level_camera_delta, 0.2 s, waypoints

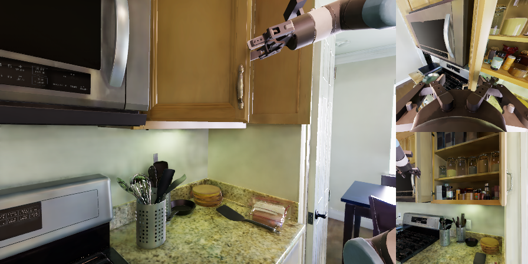R 133 -196 531, -93 34 14, 15 1 99, 85. Camera 494, 0 4 100, 100 -2 0

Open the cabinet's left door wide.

R493502474501501500500
